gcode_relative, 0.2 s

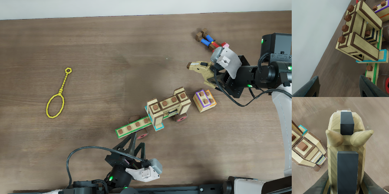R 332 -183 240, 37 57 -73, 85 -52 2, 24. L 151 51 213, 88 -40 -27, -45 -47 -76, 43. Camera 29 31 896, 35 -1 -94, -3 -100 0

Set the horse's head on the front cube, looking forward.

T1 G91 G1 X-10.7 Y26.5 Z3.5 A0.2 B0.2 C8.0 S0.0
T2 G91 G1 X0.2 Y-0.4 Z0.0 A-0.1 B0.1 C0.1 S42.6
